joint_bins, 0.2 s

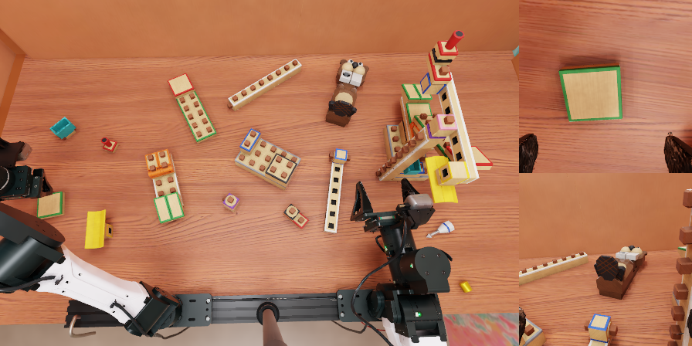R joints 2 1 1 -3 -4 6, 242 -233 189, 100 8 -4, 8 -99 -10, 96. L joints 50 125 111 -75 0 45, 274 578 106, 3 2 -100, 9 -100 -2, 82. Camera 60 34 796, 34 -1 -94, -3 -100 0

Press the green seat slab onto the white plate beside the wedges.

128 128 128 128 128 128 254 130 132 132 126 128 126 222
